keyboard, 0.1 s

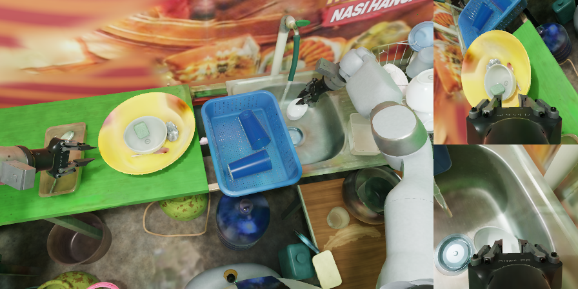R 320 962 654, -36 91 20, 29 -9 95, 29. L -325 698 309, 42 78 45, -23 58 -78, 30. Camera 1034, 0 90 43, 100 0 0

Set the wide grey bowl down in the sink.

R> d5 r24 s4
